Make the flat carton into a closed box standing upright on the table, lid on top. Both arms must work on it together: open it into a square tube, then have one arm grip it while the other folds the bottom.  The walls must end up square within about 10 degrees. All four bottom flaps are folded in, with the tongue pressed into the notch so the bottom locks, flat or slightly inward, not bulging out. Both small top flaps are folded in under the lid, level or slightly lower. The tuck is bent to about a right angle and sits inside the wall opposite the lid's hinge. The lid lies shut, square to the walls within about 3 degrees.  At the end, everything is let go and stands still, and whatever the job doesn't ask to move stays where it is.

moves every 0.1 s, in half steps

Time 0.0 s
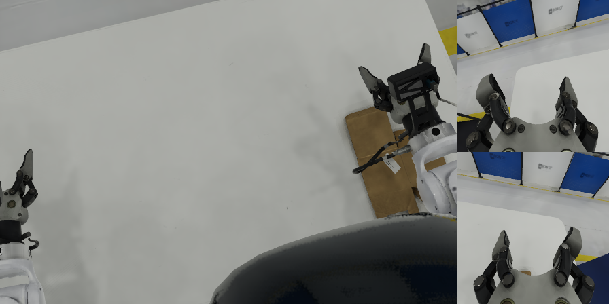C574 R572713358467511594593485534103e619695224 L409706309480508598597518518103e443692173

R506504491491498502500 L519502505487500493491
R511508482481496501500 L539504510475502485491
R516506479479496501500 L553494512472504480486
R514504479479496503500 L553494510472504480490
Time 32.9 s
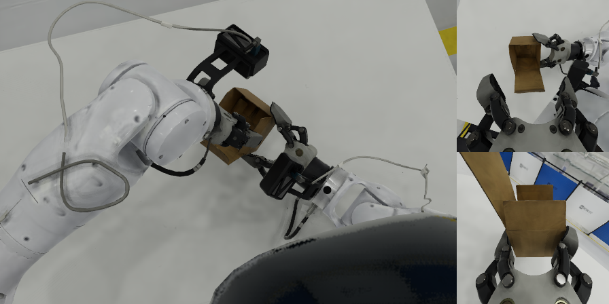C574 R513722328421501562555457571093e625686256 L503693321537589526575488435102e427652250

R501498502 L499498512
R503498503 L498496506
R503498503
R503498503
R503498503
R503498503
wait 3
L507526506
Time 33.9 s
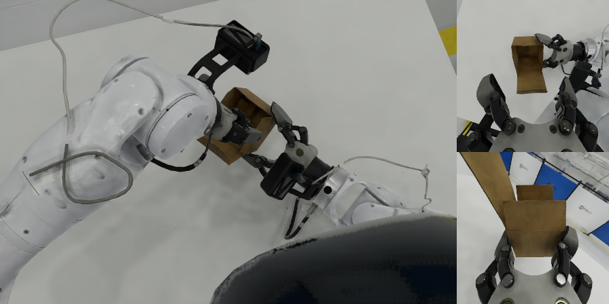C574 R513722328422501562556457571093e625686256 L503693323536589526575488435102e427649251

L513556514
L516566510498500501500
L520566511
L522566518e527514513
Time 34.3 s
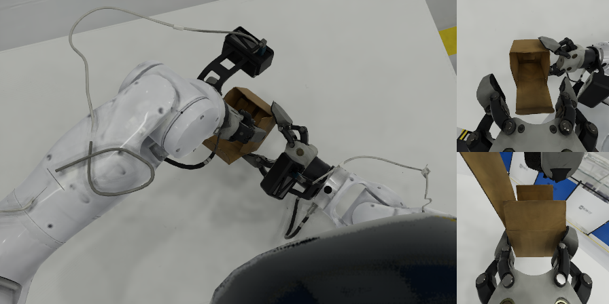C574 R513722328422501562556457571093e625686256 L506705327536589527576489435102e430653252

L516548510e518506509
L507524504498500501460
L507514504500500500460
L506510502500500500460
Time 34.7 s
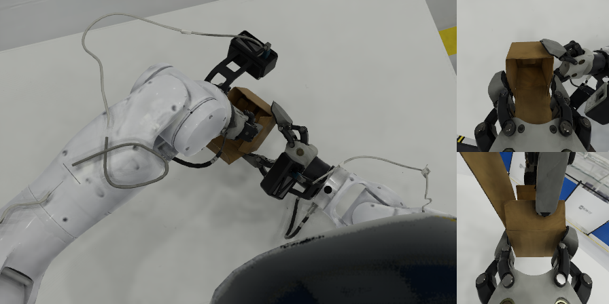C574 R513722328422501562556457571093e625686256 L508710328536590526576488436066e433654253

L502506499500500500463
L502506499500500500475
L504508501500502500488
L505512503
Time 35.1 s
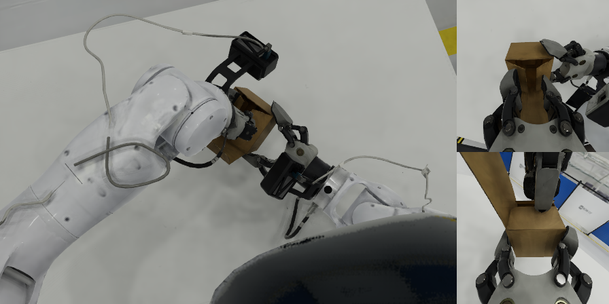C574 R513722328422501562556457571093e625686256 L508711328536590526575488435036e433654253

L505516503
L506516502
L504512501
L504508499
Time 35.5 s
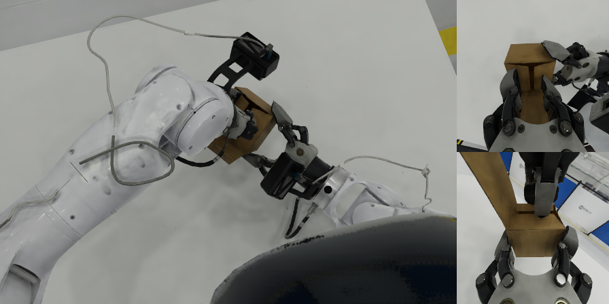C574 R513722328422501562556457571093e625686256 L509713329536590526575488435036e434655254

L502504499
L490466485508494510500
L477426471515488521500
L475404462511494513465
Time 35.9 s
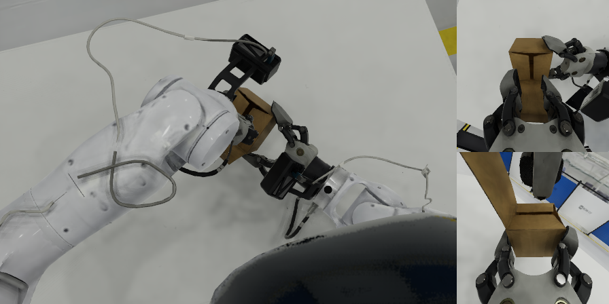C574 R513722328422501562556457571093e625686256 L506705325527591532579497439029e430652252

L470404459505500503465
L458438456515500491478
L455474451525500484500
L456502455516498488500e431510424
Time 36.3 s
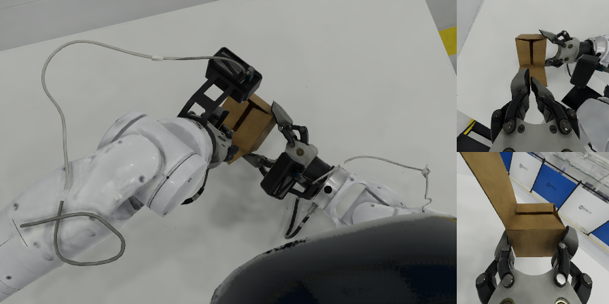C574 R513722328422501562556457571093e625686256 L499693316533584542579500439000e418649242

L464516464511498490500e450510433
L469522467513500489500
L470530459513500489500
L468532458513498489500
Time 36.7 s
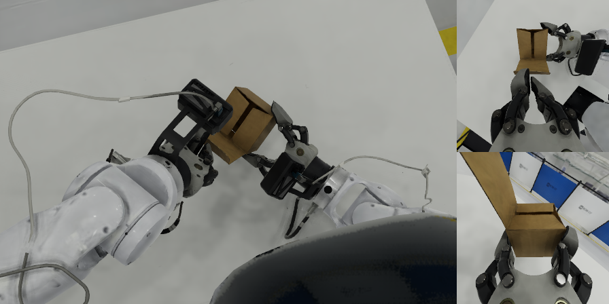C574 R513722328422501562556457571093e625686256 L494696310540576552579500439000e409652228

L480552474516500486500
L490574489521500483500
L495568488514498487500
L514540510
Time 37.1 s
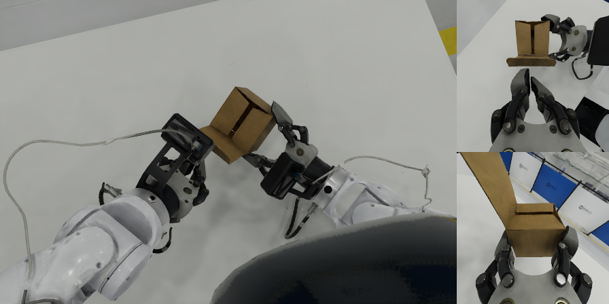C574 R513722328422501562556457571093e625686256 L492707309547564561579500439000e407657219

L535508540
L541494542
L542488546
L542488553
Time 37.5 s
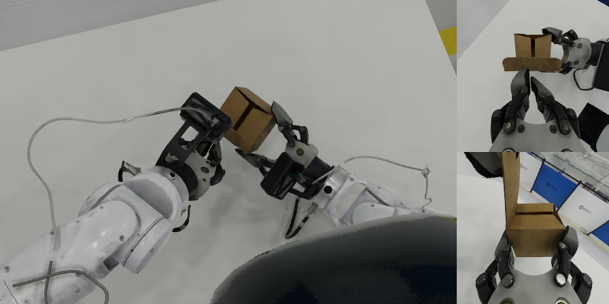C574 R513722328422501562556457571093e625686256 L499707317547565560579500439000e412660227

L544492551e542524546
L540502544e540524537
L531510525
L519508513
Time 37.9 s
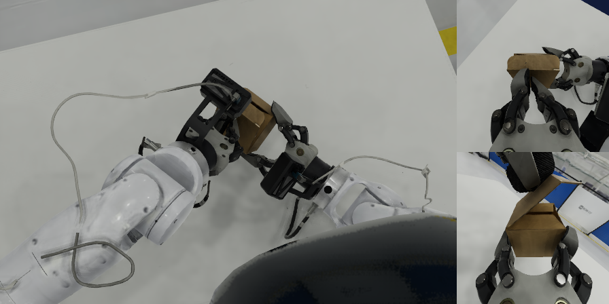C574 R513722328422501562556457571093e625686256 L505707325547564561580500439000e418663234

L511480507
L509452504
L524444527
L538454545
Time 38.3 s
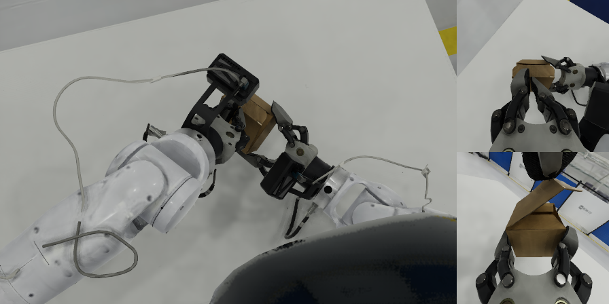C574 R513722328422501562556457571093e625686256 L508701329547565560579500439000e421662238

L543462549
L542480544
L538496537
L534504528
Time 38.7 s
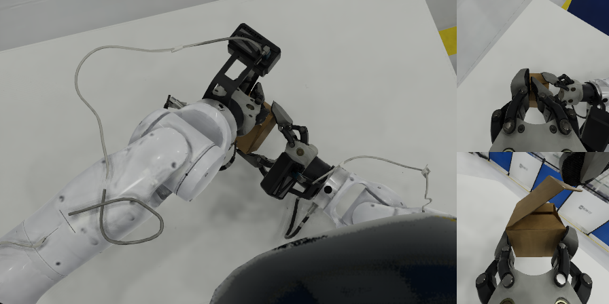C574 R513722328422501562556457571093e625686256 L515698337547564561580499440000e428661246

L529504522
L521502516e524510511
L509506504e512514501
L503514497
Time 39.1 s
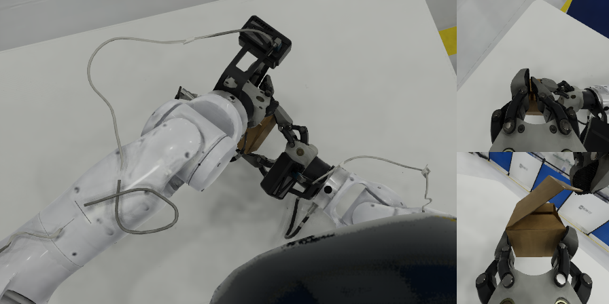C574 R513722328422501562556457571093e625686256 L518699340547564561579500439000e432662248

L500518494
L499512496
L497512495
L496512493
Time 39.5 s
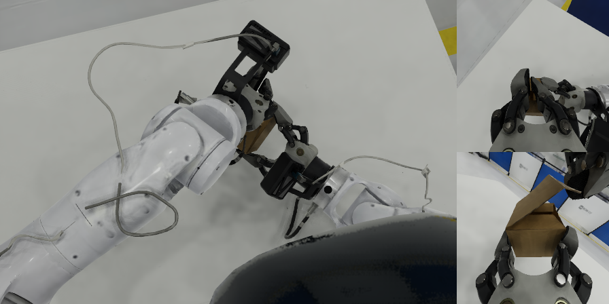C574 R513722328422501562556457571093e625686256 L517701339547564561579499439000e432663247

L494514490
L498508493
L501504496
hold
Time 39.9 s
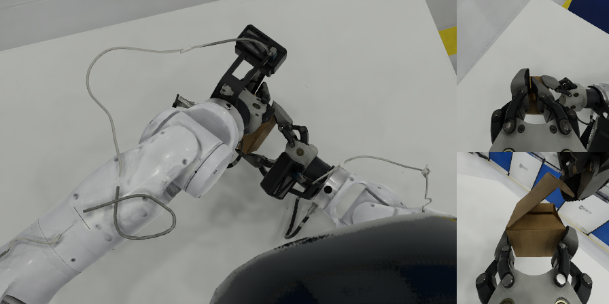C574 R513722328422501562556457571093e625686256 L517702338547564561579500439000e431664246

hold
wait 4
L499502498
L499504498
L497506497
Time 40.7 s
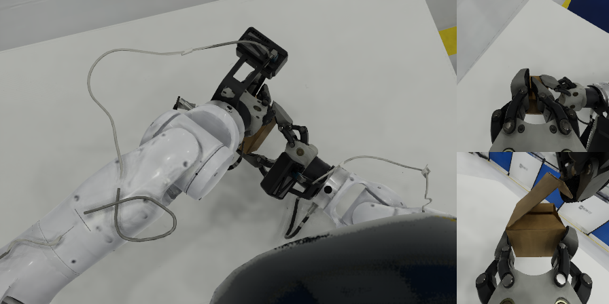C574 R513722328422501562556457571093e625686256 L517703338547564561579500439000e431664246

L496506499
L502496507
L509484515
L492462490488500507500
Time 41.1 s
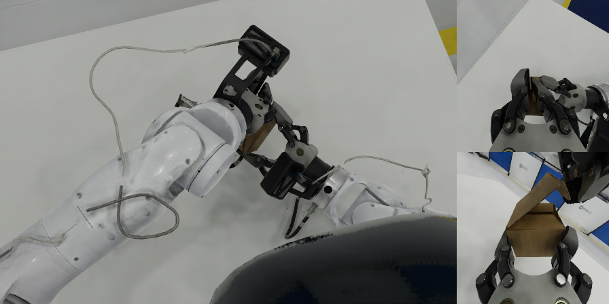C574 R513722328422501562556457571093e625686256 L517702337546567559579499439000e431663247

L473446462477500517500
L467466452481500518500
L472500451483500516500
L474524450482500514500
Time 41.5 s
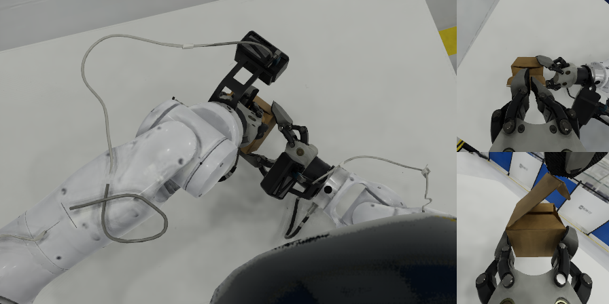C574 R513722328422501562556457571093e625686256 L512699327537580547579499439000e429658249

L488528474492500508500
L498534493
L501536498
L501530498e504522491
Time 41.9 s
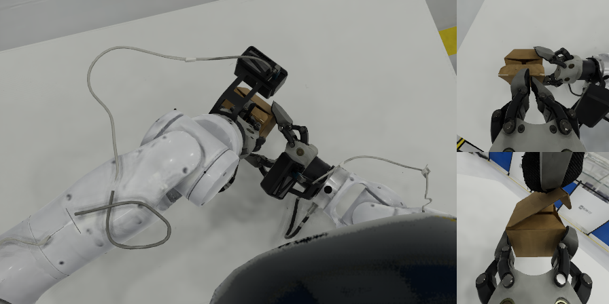C574 R513722328422501562556457571093e625686256 L511705325535582546579500439000e429659248

L503522503e509518496
L507516506
L508510510
L508510510
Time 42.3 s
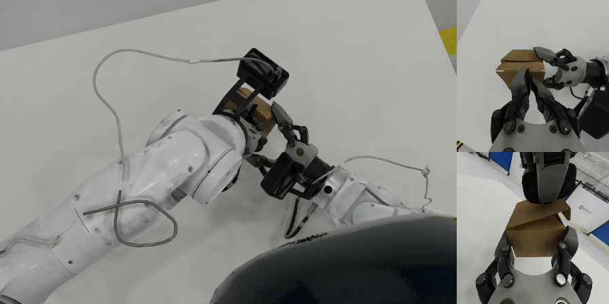C574 R513722328422501562556457571093e625686256 L512708326535582545579500439000e430661248

L506510510
L506512508
L503508505
L501504502
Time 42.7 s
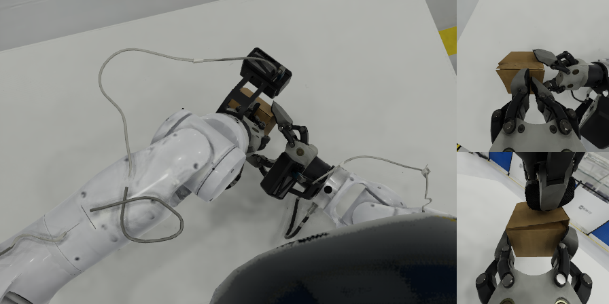C574 R513722328422501562556457571093e625686256 L513710327535582545579500439000e432662248

hold
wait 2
L501504504
L501506504
L501508502
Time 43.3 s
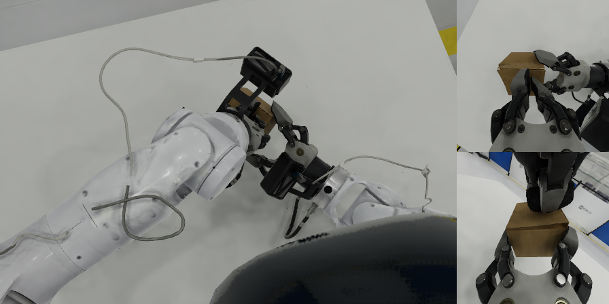C574 R513722328422501562556457571093e625686256 L513711328535582545579500439000e432662249

L503508503
L503508503
L503508503
L501510502
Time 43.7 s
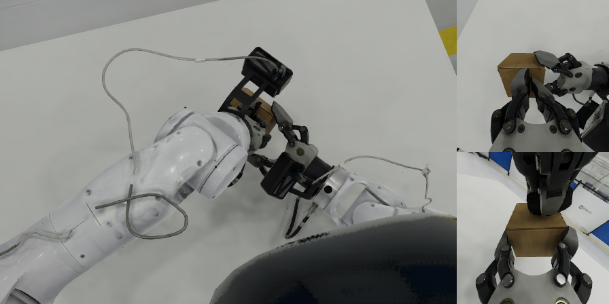C574 R513722328422501562556457571093e625686256 L514712328535582546579500439000e433662249

L501510502
L503510503
L503512503
R496496499 L500500500
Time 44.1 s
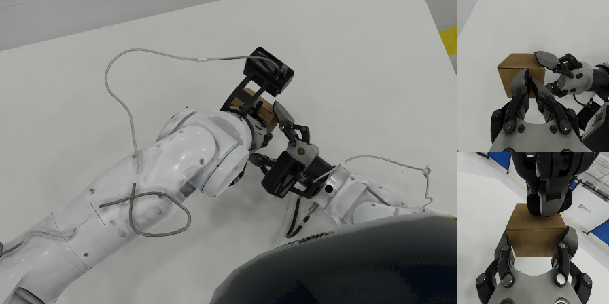C574 R514723329422502563556456571093e625686256 L514713329535582546579500439000e434663249

R495494497 L500500500
R495494497
R495494497
R495494497 L496482493
R495494497 L489464487
L492472492
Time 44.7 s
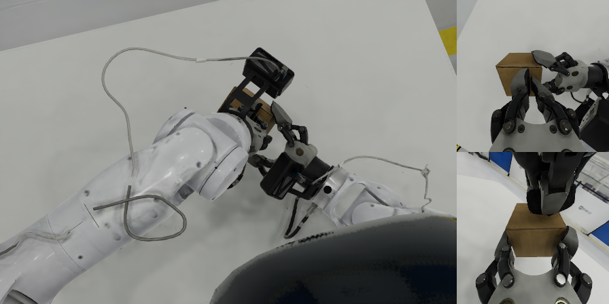C574 R513721328422500562556457571093e625686256 L514710327535582545579500439000e432662249

R501504502 L493488502
R501504502 L498496501
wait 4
L482476489500500500526
L467454477500500500526
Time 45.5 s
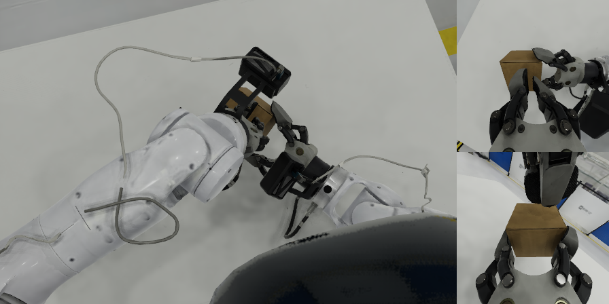C574 R513722328422500562556457571093e625686256 L512706325536582545579499438014e430660248

L460446479502498499519
R501512498490500506490 L452452479502498501530
R499524498483500510490 L444458477500500500527
R499526496483502510490 L444462479502500501517
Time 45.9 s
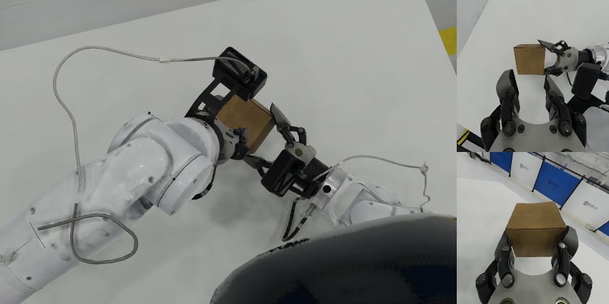C574 R512725328422502562558465574093e624687255 L502697320536582545579499439049e421656242

R499526496483502510490 L439466480502498501530
R497528495483500510490 L438468477500500500527
R499528498483502510490 L437470479500500500517
R501526498483502508490 L441474482501498502529
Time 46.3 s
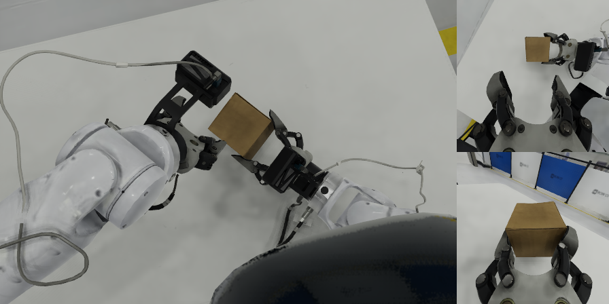C574 R512730327422504562560479577093e621689254 L491691316536582545579499438081e413653234

R501522498486500507490 L446480484501498502527
R501516498490500506490 L456482486500500500517
R501512498492502506490 L464486488
R501512498493502504490 L472490490
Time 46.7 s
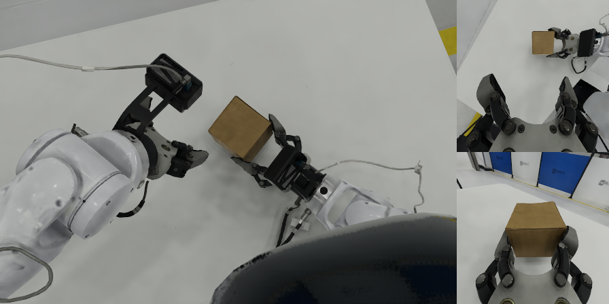C574 R511733327422506562561487578093e620690253 L483687313536582546579500439102e408650228

R501510498495500503490 L481494493
R501510498493500504490 L491498496
R501514498490500506490
R501514498490500506490
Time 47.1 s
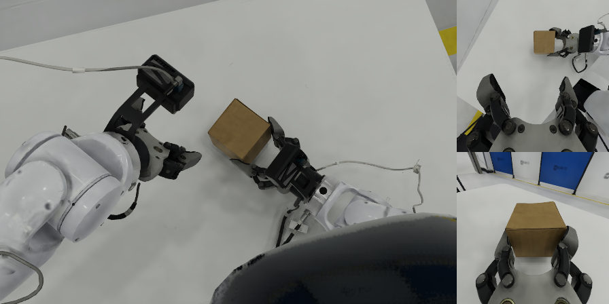C574 R511736326421507562561494579093e619691252 L481686312536582546579500439102e407650227

R502516499490502506490
R501514498490502506490
R501512498493500504490
R502504501
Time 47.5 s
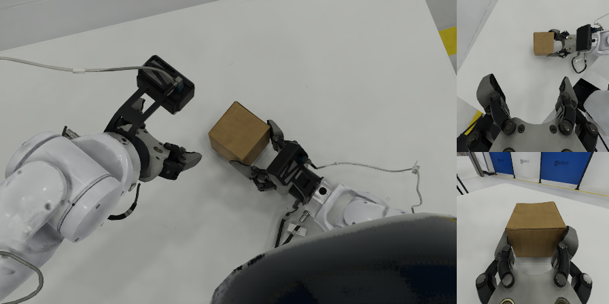C574 R511738326421508561562501579093e618692252 L481686312536582546579500439102e407650227

hold
hold
hold
R500504500
R500508500
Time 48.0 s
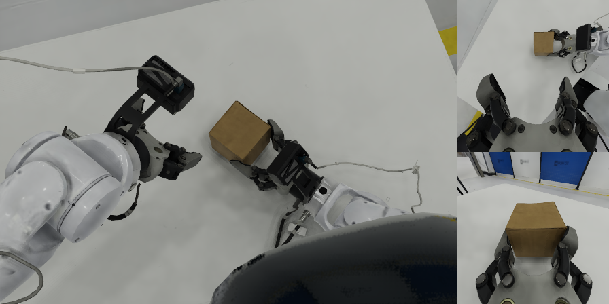C574 R511739326422508562562501579093e617692252 L481686312536582545579500439102e407650227

R500510500
R500508500
R498508499
R499508498
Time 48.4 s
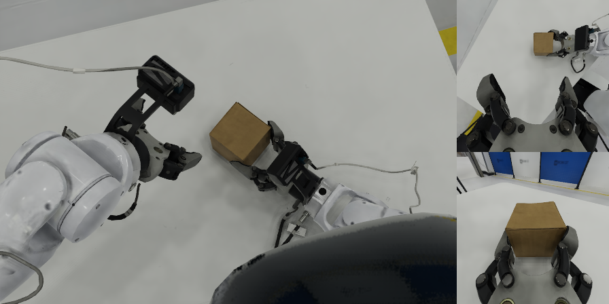C574 R511741327422508562562501579093e616693252 L481686312536582545579500439102e407650227

R499508498
R500508500
R500512500
R500500500
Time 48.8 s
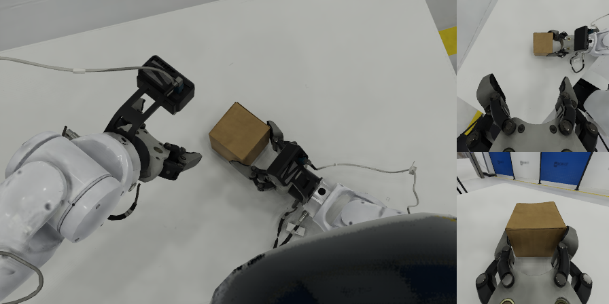C574 R511741327422507562562501579093e616693252 L481686312536582545579500439102e407650227

R500500500500500500490
hold
hold
hold
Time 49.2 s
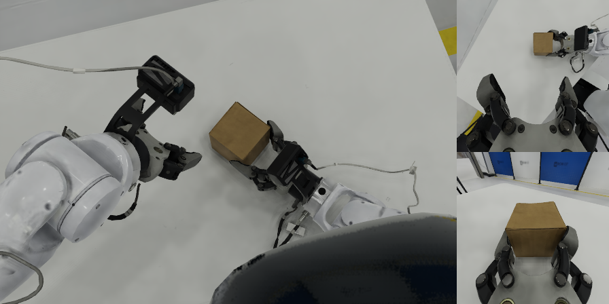C574 R511741327422507562562501579093e616693252 L481686312536582545579500439102e407650227

R501502498500500500514
R501502498500500500511
R500502500500500500509
R498500499
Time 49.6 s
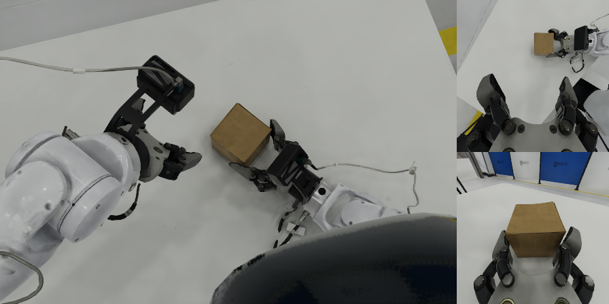C574 R511741327422507562562501578103e616693252 L481686312536582545579500439102e407650227

hold
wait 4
R524496481
R547492463
R554494459
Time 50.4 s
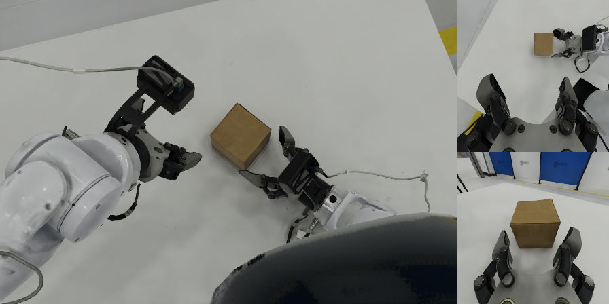C574 R517740322421507562562501579103e622690249 L481686312536582545579500439102e407650227

R532494473
R542472468
R562450454
R542468468
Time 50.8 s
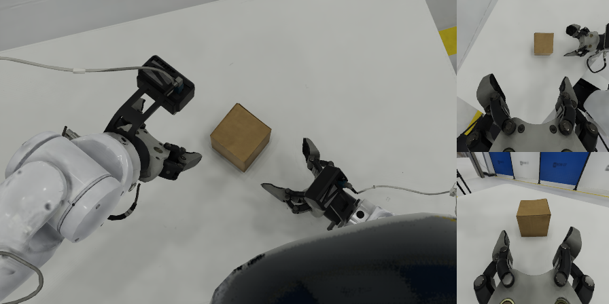C574 R526735315422507562562501579103e632685246 L481686312536582545579500439102e407650227

R509490488
hold
hold
hold
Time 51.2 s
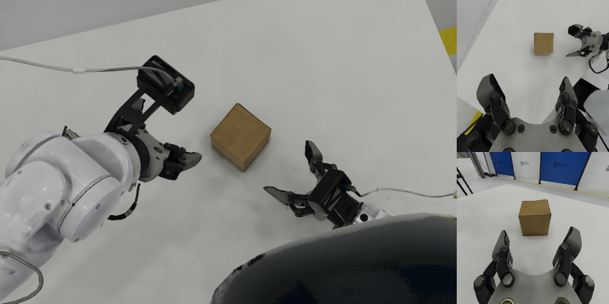C574 R527734314421507561562501579103e633684245 L481686312536582545579500439102e407650227

hold
hold
hold
hold
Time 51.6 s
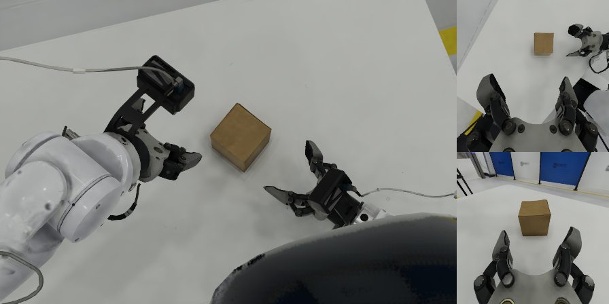C574 R527734314422507562562501579103e633684245 L481686312536582545579500439102e407650227

hold
hold
hold
hold
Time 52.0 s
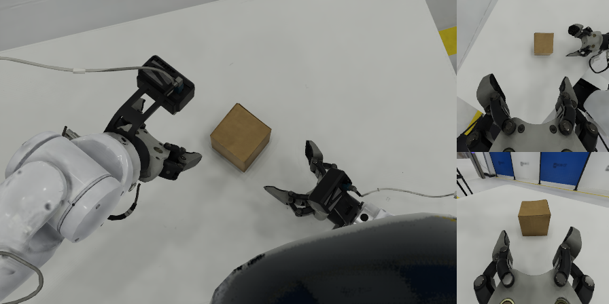C574 R527734314422507562562501579103e633684245 L481686312536582545579500439102e407650227

done
